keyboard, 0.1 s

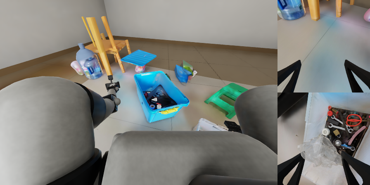R 539 528 107, -36 91 -22, 36 36 86, 73. L -283 545 657, -24 47 85, 96 0 27, 89. Base. Camera 751, -1 71 70, 100 1 0

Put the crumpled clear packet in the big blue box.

R> a12 r5 w13 i1 q1 j2 x39
